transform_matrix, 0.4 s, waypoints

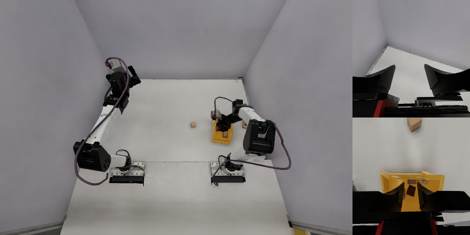R 266 -286 57, 10 55 -83, 99 -13 3, 40. L 439 287 341, 96 19 -19, 23 -94 24, 92. Camera -170 12 967, 49 0 -87, 0 -100 0
right matrix: 0.093 0.991 0.099 0.266 0.824 -0.132 0.551 -0.286 0.559 0.031 -0.828 0.057; gripper: 0.040
left matrix: 0.139 0.229 0.963 0.439 0.273 -0.944 0.185 0.287 0.952 0.237 -0.193 0.341; gripper: 0.092

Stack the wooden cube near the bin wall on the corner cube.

right matrix: 0.083 0.991 0.105 0.268 0.822 -0.128 0.555 -0.285 0.563 0.040 -0.825 0.029
left matrix: 0.137 0.229 0.964 0.439 0.273 -0.944 0.185 0.287 0.952 0.238 -0.192 0.341
